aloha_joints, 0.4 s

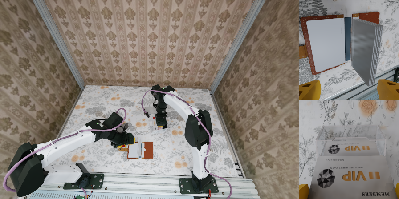R joints 26 118 107 -76 -6 -69, 345 -90 114, -2 11 -99, 99 15 0, 84. L joints -42 73 48 -43 23 -46, 174 81 107, 2 -52 -85, 4 -85 52, 56. Camera -116 -40 837, 65 1 -76, 3 -100 1
[-0.737, 1.276, 0.844, -0.747, 0.402, -0.807, 0.60, 0.455, 2.058, 1.865, -1.328, -0.098, -1.196, 0.91]

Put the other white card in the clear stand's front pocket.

[-0.737, 1.276, 0.843, -0.747, 0.402, -0.807, 0.61, 0.459, 2.062, 1.844, -1.299, -0.111, -1.188, 0.88]
